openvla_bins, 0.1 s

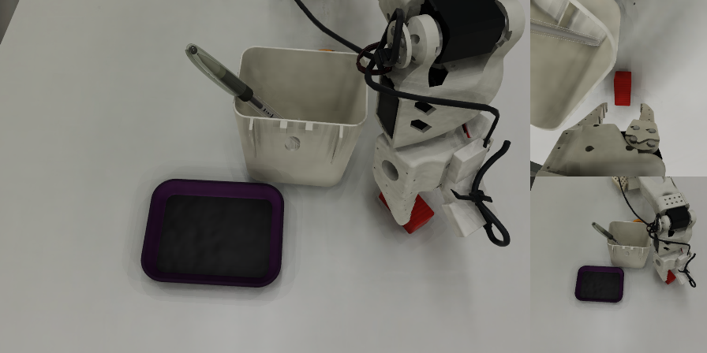R 117 20 369, 8 63 77, 84 -46 29, 38. Camera 384, -2 -42 -91

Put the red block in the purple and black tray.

128 129 130 128 128 128 84
